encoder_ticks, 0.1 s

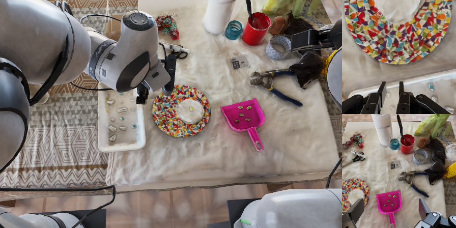R joints -3 -64 -6 -161 -1 125 -8, 350 -344 400, 48 2 -87, 1 -100 -1, 88. L joints -28 12 -3 -139 4 149 63, 416 44 72, -1 3 -100, -99 16 2, 25. Camera -3 -2 863, 41 -5 -91, -6 -100 2
2010,1320,1977,221,2035,3470,1958,88,1726,2180,2009,472,2095,3740,2763,25

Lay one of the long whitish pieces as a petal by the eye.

2010,1320,1977,221,2035,3470,1958,88,1759,2135,2026,418,2061,3761,2779,25
